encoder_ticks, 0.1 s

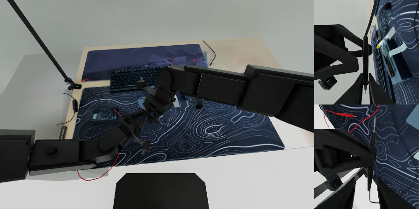R joints -54 18 83 -89 -90 -14 75, 434 38 143, -41 32 -85, 67 -53 -52, 35. L joints 33 -43 -99 97 -52 28 -37, 456 75 133, 78 -61 -12, -9 8 -99, 9. Torso joints 40. Base. Camera 221 25 601, 51 0 -86, 0 -100 0
1437,2249,2994,1032,1029,1891,2904,35,2429,1564,924,3155,1455,2367,1632,9,40,0,0,2048

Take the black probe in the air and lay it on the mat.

1416,2258,2979,1022,1010,1891,2928,44,2429,1563,924,3164,1472,2351,1625,0,40,0,0,2048
